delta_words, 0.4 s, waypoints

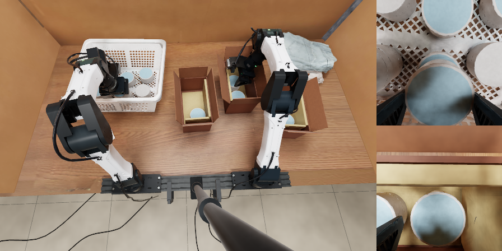R 226 720 503, -38 92 -3, -5 1 100, 80. L -311 696 414, 0 97 24, 100 -1 6, 72. Camera 790, 0 94 34, 100 0 0

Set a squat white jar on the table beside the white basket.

R right 2 up 84 away 4 tipaway 7 close 1 L up 114 away 1 tipaway 3 tipleft 1 close 41
